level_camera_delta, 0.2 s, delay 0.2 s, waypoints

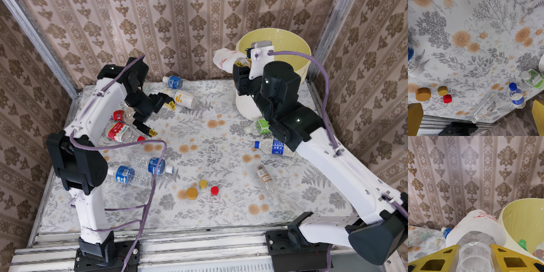R 99 437 509, -27 11 96, 96 2 27, 23. L -156 663 496, 44 90 6, 55 -32 77, 92. Camera 860, -2 84 54, 100 2 0

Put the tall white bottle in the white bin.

R530460515498498498477 L501499498500501500501
